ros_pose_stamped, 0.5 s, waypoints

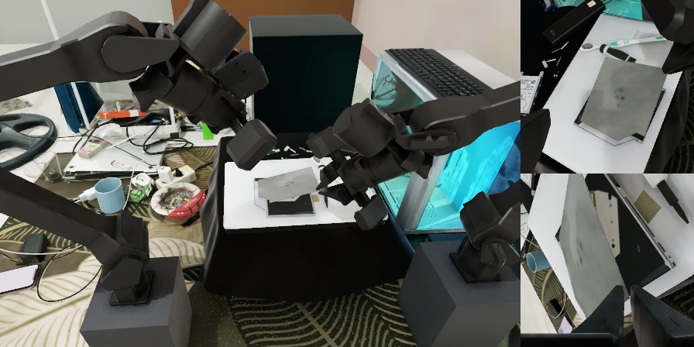R 126 -43 104, 50 46 -73, -53 -50 -68, 2. L 113 86 248, 48 -57 -67, -86 -44 -25, 86. Camera -363 105 518, 80 -5 -60, -7 -100 -1
right_pose: {position: {x: 0.1260, y: -0.0430, z: 0.1042}, orientation: {x: -0.853, y: 0.372, z: -0.149, w: 0.335}}
right_gripper: {position: 0.0023}
left_pose: {position: {x: 0.1132, y: 0.0858, z: 0.2478}, orientation: {x: 0.752, y: -0.517, z: 0.394, w: 0.107}}
left_gripper: {position: 0.0857}

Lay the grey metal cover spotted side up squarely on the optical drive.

right_pose: {position: {x: 0.1262, y: -0.0430, z: 0.0709}, orientation: {x: -0.863, y: 0.372, z: -0.137, w: 0.314}}
right_gripper: {position: 0.0000}
left_pose: {position: {x: 0.1131, y: 0.0857, z: 0.2487}, orientation: {x: 0.750, y: -0.516, z: 0.398, w: 0.114}}
left_gripper: {position: 0.0860}
